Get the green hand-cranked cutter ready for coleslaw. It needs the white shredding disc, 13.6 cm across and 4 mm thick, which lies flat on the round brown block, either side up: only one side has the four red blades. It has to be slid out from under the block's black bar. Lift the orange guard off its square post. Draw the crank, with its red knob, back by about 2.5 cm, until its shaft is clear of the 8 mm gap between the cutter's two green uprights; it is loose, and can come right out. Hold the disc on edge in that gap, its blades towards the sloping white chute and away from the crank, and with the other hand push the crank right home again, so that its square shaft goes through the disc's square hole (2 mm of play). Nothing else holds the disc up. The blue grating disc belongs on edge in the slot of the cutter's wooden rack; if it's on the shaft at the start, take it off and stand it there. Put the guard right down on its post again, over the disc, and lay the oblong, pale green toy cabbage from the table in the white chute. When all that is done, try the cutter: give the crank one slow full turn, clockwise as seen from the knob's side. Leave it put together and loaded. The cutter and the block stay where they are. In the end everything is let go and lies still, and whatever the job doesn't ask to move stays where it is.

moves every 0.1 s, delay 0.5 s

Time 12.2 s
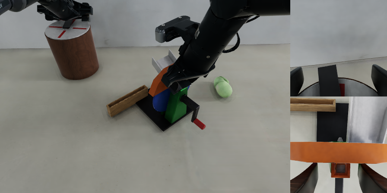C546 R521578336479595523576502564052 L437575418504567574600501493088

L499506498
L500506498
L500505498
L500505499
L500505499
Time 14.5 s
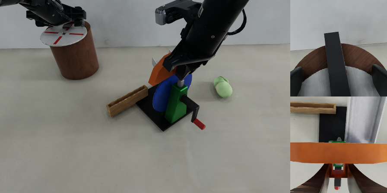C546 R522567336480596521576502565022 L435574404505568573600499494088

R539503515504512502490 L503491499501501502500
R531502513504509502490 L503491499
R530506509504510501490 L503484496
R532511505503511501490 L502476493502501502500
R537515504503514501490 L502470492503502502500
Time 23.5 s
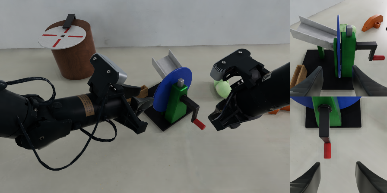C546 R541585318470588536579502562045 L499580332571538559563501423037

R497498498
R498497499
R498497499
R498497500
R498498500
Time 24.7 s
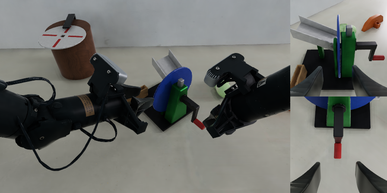C546 R537585316468588535576502565045 L499580332571538559563501423037

R493523509496500497500 L512504510
R493520511497500497500 L513501512
R493517511 L514500511
R494516510499501498500 L514500510501502499500
R495512509 L511500508
R496509508 L510500507
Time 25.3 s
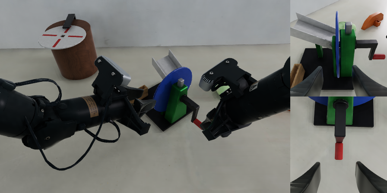C546 R536590317470590532576502565045 L500583332571539558563500422037

R496508507 L509500507
R496507507 L510500507
R496507506 L510500506
R496507506 L509500505
R496507506 L508501506
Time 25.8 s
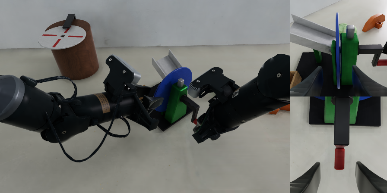C546 R534596319473592530576501565045 L505585336572538558563500422037

R497505505 L506500504
R498502505 L504500503
R498501504 L502499502
R498501504 L501499502
R498501503 L501499502
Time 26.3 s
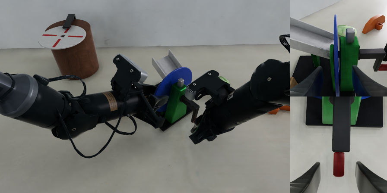C546 R534599320474592530577501564045 L508586338573537557562500421037

R498500504 L501499502
R499500503 L501499502
R499500502
hold
hold
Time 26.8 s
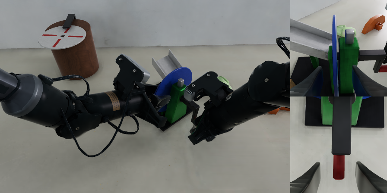C546 R534600320474592530576501564045 L509586338573538557561500421037

hold
hold
R500500500499500500460
R500500500499500500460
R500500499499500500472
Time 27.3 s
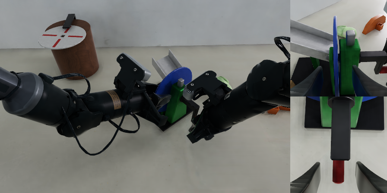C546 R533600321473591530576501564045 L509586339573538557562500421037

R500501498499499500488
R500501498499499500489
R500501498499499500489
R500501498
hold
hold
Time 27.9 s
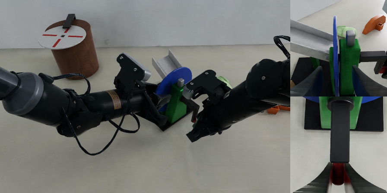C546 R533600322473591531576501564013 L509586339573538557562500421037

hold
R503501496
R505501494
R506501492
R507501491
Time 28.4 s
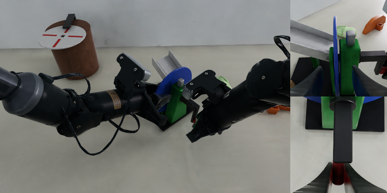C546 R533600322473591530576501565013 L509586339573538557562500421037

R506501492
R505501494
R504501495
R503501496
R503501496
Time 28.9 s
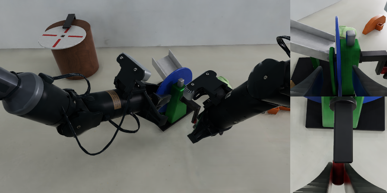C546 R533600321472591530576502565013 L509586339573538557562500421037

R503501496
R503501497
R502501498
R501501499
hold
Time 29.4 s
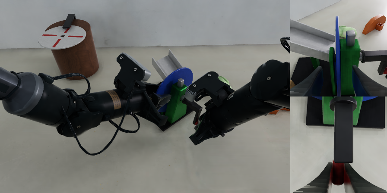C546 R534600320472591530575502566013 L509586339573538557562500421037

hold
L500500500500501500463
L500500500500501500463
L500500500500501500479
hold
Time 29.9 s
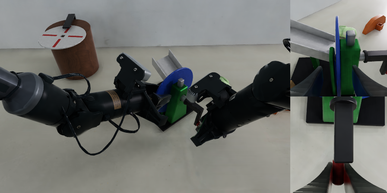C546 R534600319472591530576502565013 L509586339573538557562500421037

hold
hold
hold
hold
R503500496
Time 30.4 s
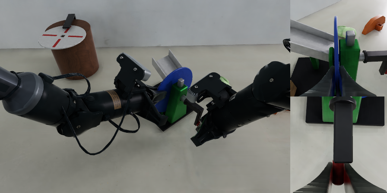C546 R534600319473591530576501565013 L509586339573538557561500421004

R505500494
R507501491
R507500491
R505500494
R502500497 L500498500
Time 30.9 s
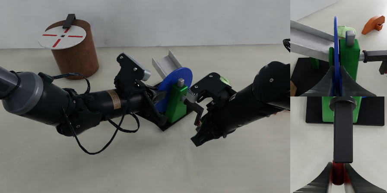C546 R534600319473591530576501565013 L509586339573538556561500421004

L490493492
L480488484
L472484478
L471481476
L472480475
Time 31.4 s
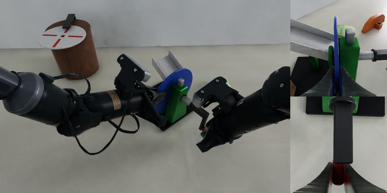C546 R537601316473592530576502565013 L509586339573538556561500421004

L472479475
L469481488501500499497
L465483500
L468490516
L471496527
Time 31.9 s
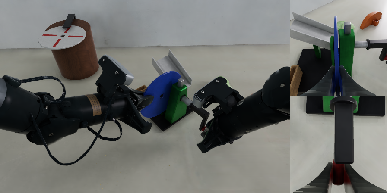C546 R537601316473592529576502565013 L500583332573540556561500421004

L478498529
L483500532
L485502534
L489502530
L494507518502501499497
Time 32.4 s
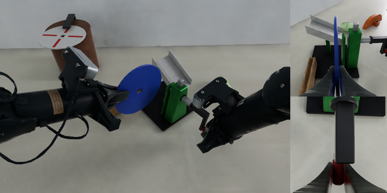C546 R537601316473592529576502565013 L486577331572539557562500422004

L498512509
L501516503
L501515503
L501512501
L501511500
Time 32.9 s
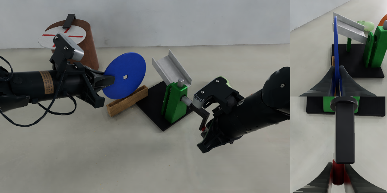C546 R537601316473592529576502565013 L478579345572539557563499422004

L500509500
L500508499
L500508499
L500508499
L500508499
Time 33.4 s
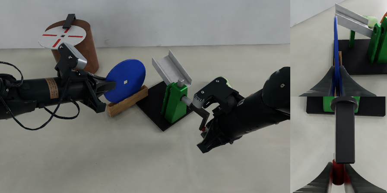C546 R537601316473592529576502565013 L478585347572539557562500421004

L500506499
L500502499
L500502499
L499502499
L499502499
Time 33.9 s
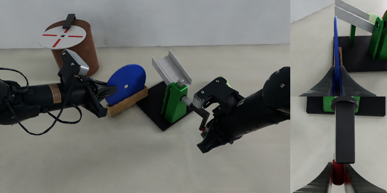C546 R537601316473592529576502565013 L478589347573539557561500421004

L499502499
L500501499
L500501499
hold
hold
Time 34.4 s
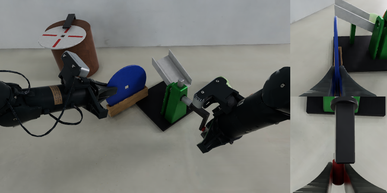C546 R537601316473592529576502565013 L478590347573538557561500421004

L500501499499500500539
L500501499500500500539
L500501499500500500527
L500500500500501500508
hold
hold
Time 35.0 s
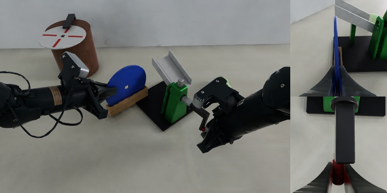C546 R537601316473592529576502565013 L478590347573537557562500421009

hold
hold
hold
L490492493
L479485486
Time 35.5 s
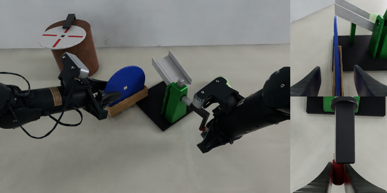C546 R537601316473592529576502565013 L478590347573538557562500421042

L478484485
L477481489505498503500
L474479494509496506500
L475479505514494510500
L477483515517493513500
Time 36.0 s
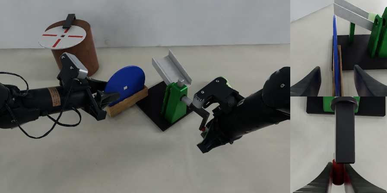C546 R537601316473592529576502565013 L477589346573538557561500421042

L478486521518491515500
L478486523518490516500
L478484524517490517500
L478483523516490517500
L478482522516490518500
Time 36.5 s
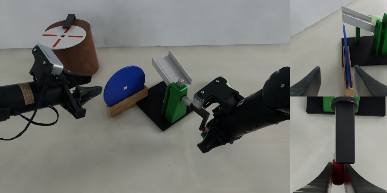C546 R537601316473592529576502565013 L467580344569535563564512424042

L477482520515489518500
L476482519514489519500
L475482517512489519500
L475482515510489520500
L475483513509489520500
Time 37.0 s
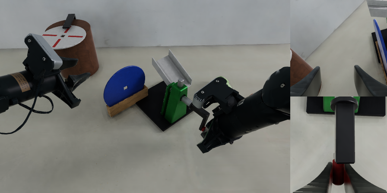C546 R537601316473592529576502565013 L458574353553532579565544438042

L475484511507489521500
L475485509506489521500
L475487507504489522500
L476489505503490522500
L481496505505493522500
